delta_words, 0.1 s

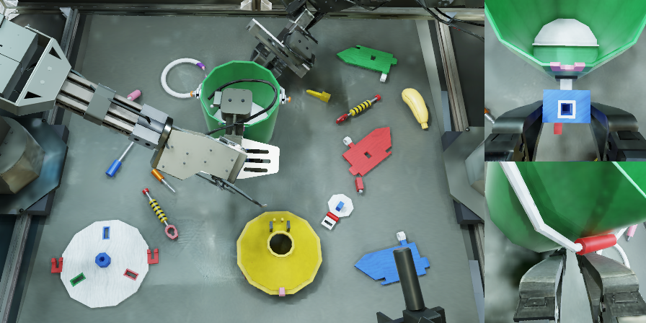R 4 787 563, -64 51 -57, -74 -61 28, 9. L -18 766 379, 4 87 49, 100 -1 -6, 44. Camera 836, -1 90 44, 100 1 0

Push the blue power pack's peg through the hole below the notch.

R left 3 up 1 near 8 ccw 1 close 1 L away 8 tipaway 0 close 44
